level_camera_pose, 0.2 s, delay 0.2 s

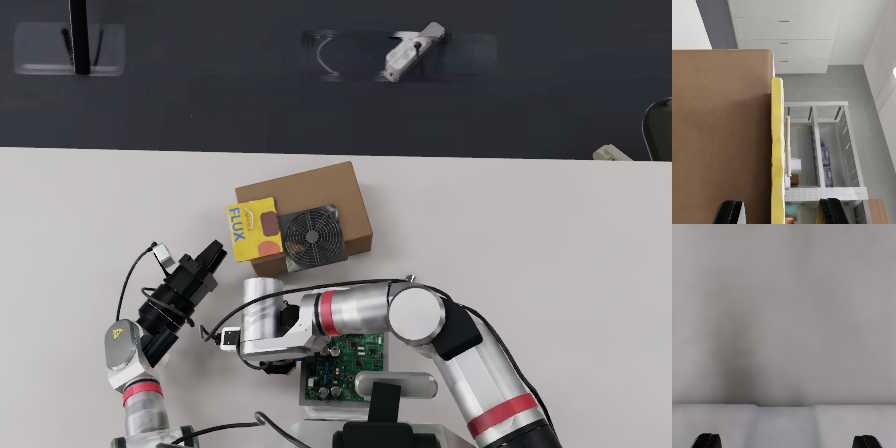R -110 1150 194, 5 100 0, 4 -1 100, 61. L -253 1145 388, 60 0 80, 0 -100 0, 33. Camera 1261, -1 93 36, 100 1 0
R472787299505600500504499600061 L437786347560500580500400500033

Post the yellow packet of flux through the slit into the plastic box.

R472788298505600500503500600034 L437786347560500580500400500032
